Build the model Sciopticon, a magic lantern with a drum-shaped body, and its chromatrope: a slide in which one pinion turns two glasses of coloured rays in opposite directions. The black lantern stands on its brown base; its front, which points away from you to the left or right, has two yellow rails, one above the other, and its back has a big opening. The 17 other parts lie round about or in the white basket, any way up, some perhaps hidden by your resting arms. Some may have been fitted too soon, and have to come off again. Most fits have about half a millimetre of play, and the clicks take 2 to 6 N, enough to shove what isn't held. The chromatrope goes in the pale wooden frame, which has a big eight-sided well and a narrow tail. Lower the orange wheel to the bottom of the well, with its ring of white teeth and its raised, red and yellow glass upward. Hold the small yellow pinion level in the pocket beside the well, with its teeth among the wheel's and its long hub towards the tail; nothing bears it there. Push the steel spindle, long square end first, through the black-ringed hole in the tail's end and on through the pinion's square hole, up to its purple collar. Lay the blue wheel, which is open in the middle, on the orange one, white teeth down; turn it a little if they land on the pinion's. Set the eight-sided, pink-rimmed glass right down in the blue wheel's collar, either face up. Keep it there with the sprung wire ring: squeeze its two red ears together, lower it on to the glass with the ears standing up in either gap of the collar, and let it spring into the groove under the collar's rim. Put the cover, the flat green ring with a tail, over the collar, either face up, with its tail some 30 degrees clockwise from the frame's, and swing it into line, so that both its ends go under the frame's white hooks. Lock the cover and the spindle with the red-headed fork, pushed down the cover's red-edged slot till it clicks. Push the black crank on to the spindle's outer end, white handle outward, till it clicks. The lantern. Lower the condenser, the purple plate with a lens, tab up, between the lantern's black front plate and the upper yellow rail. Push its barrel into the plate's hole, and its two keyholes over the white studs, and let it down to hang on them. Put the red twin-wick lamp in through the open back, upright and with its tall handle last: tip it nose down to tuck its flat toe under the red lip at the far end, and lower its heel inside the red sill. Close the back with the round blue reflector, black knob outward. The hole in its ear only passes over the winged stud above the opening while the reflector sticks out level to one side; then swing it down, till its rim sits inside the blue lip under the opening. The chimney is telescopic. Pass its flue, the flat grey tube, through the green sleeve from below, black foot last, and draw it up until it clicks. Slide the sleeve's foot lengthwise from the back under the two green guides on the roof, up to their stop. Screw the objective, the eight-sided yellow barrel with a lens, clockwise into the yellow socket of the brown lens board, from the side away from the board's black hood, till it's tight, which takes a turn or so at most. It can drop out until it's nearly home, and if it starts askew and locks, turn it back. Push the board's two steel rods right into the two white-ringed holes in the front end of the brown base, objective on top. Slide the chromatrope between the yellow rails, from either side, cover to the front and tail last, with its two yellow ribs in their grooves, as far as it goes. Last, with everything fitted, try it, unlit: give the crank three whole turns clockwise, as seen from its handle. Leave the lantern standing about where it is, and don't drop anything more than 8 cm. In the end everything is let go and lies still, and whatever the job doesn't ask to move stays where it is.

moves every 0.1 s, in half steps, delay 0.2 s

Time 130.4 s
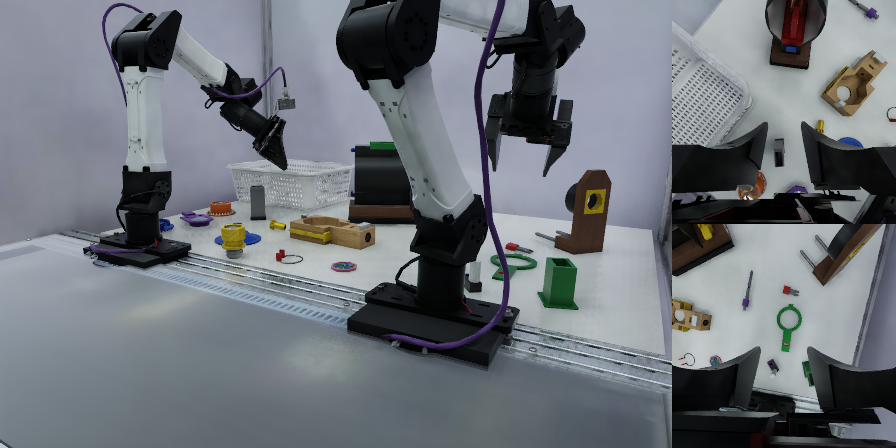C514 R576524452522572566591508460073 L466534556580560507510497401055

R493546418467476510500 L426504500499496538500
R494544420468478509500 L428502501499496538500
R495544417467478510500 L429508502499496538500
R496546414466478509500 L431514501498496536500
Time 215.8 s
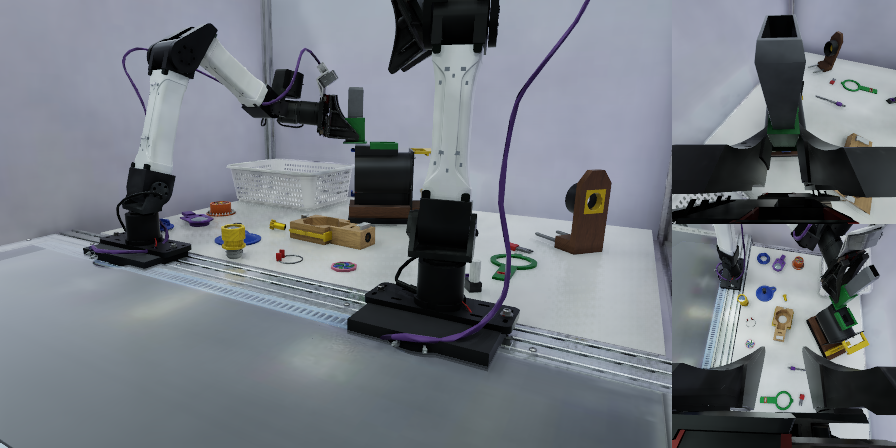C514 R524479486424547544546491588060 L512513554599510495495503400032

L503516501493500504490
L502510499
L502504499
L502504499
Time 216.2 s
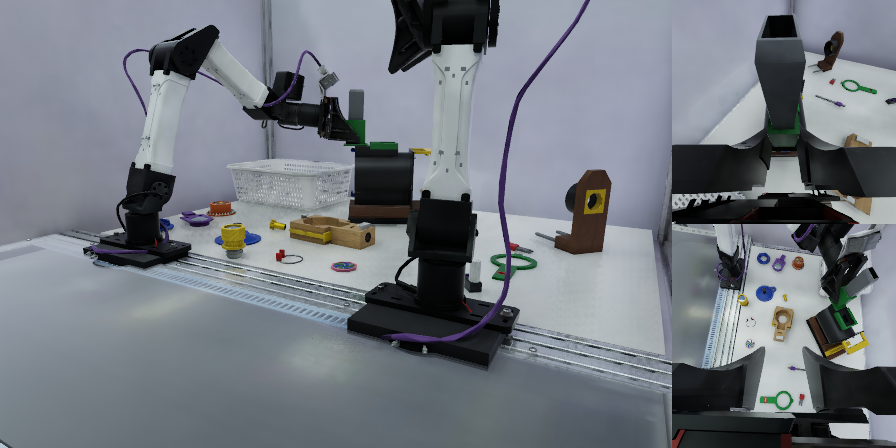C514 R524479486424547544546491588060 L512515554599510495495501400032

L502504499
L502504499
L502504499
hold
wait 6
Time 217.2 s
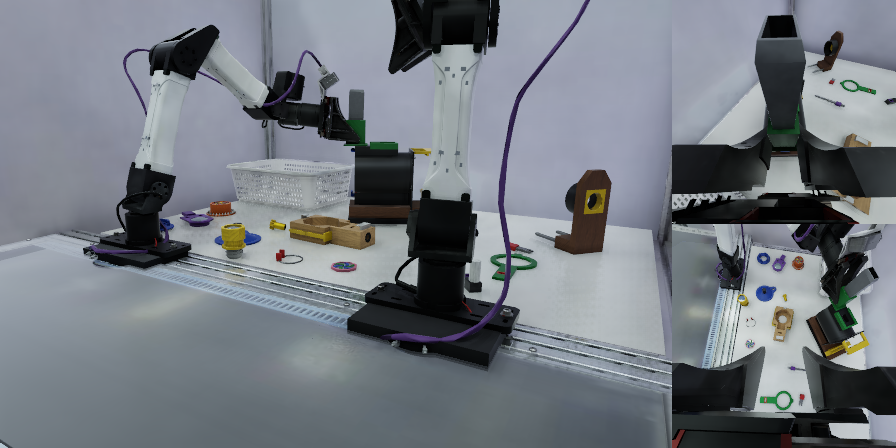C514 R524479486424547544546491588060 L512515554599510495495500400032

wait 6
L502502499
L504502500
L504502500
L507502500
L507502500
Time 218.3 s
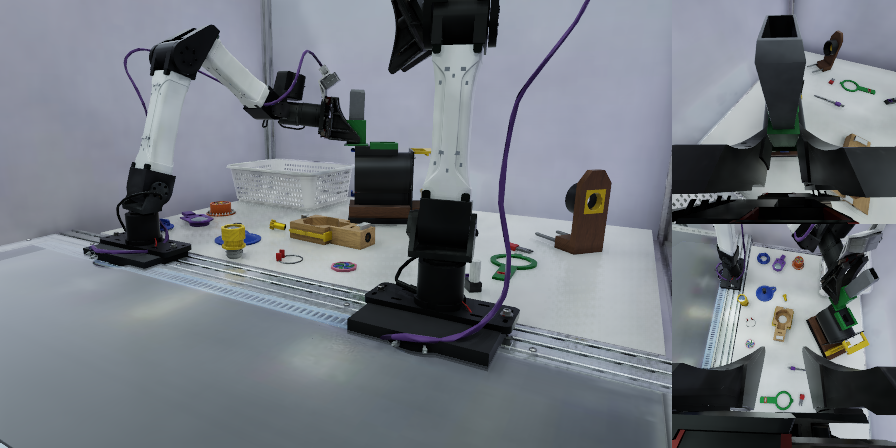C514 R524479486424548544546491588060 L513515554599510495495500400032

L510502501
L510502501
L511502503
L513502502
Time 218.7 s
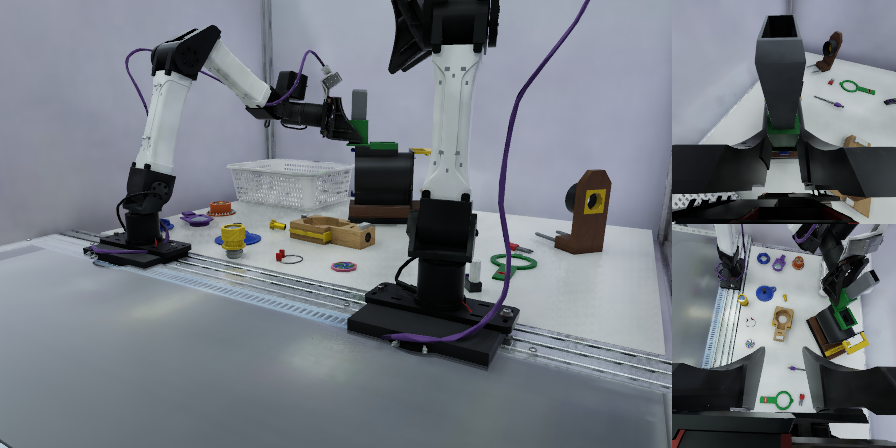C514 R524479486424548544546491588060 L514515554599510494494500400032

L514502501
L513502499499498498490
L511502498
L506502499
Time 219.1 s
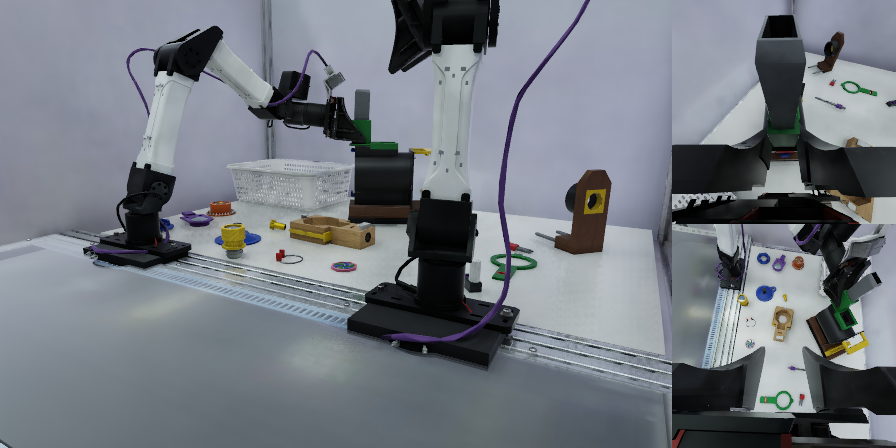C514 R524479486424548544546491588060 L516515554599510495495500400032

L503502498
hold
hold
hold
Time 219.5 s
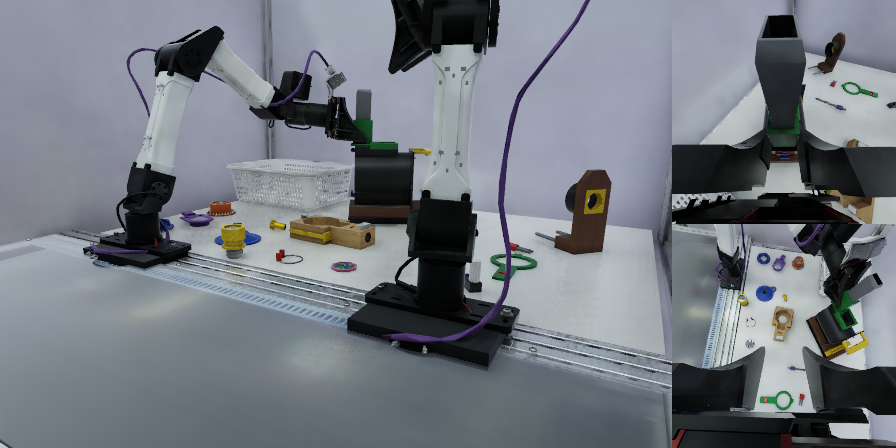C514 R524479486424548544546491588060 L517515554599510496496500400032

hold
hold
hold
hold
hold
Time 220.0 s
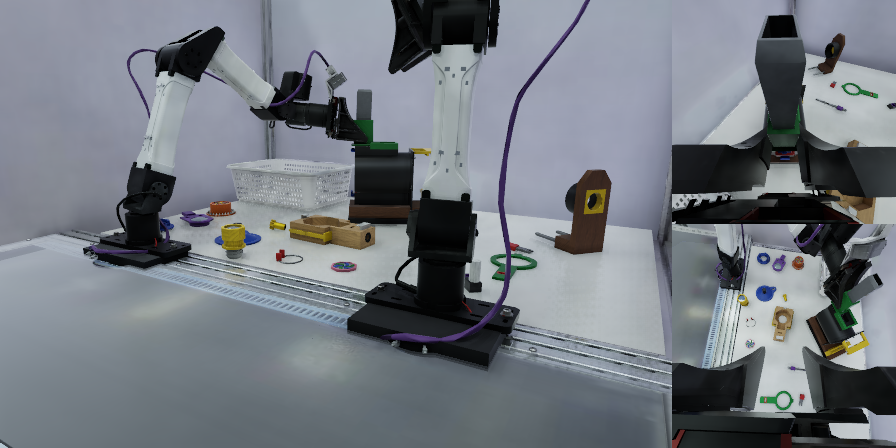C514 R524479486424548544546491588060 L517515554599510496496500400032

hold
hold
hold
hold
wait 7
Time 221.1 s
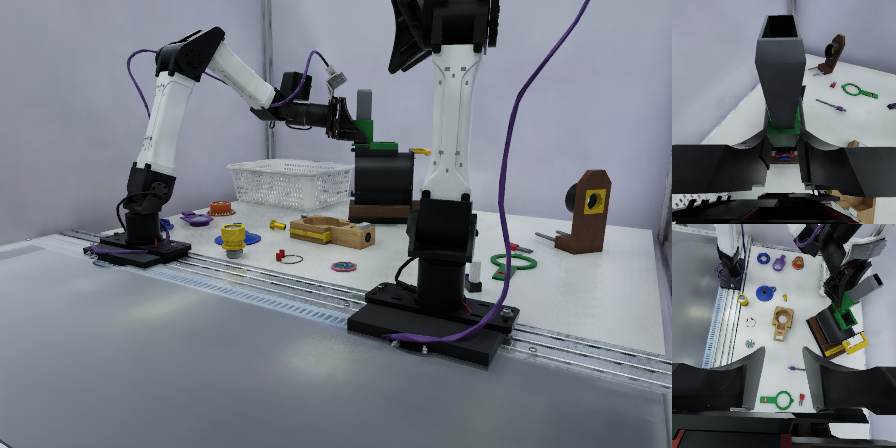C514 R524479486424548544546491588060 L517515554599509496496500400032

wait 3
L504500500
L511500498
L511500498
L518498499
L522498498
L522498498
L528498497
L531498498
L531498498
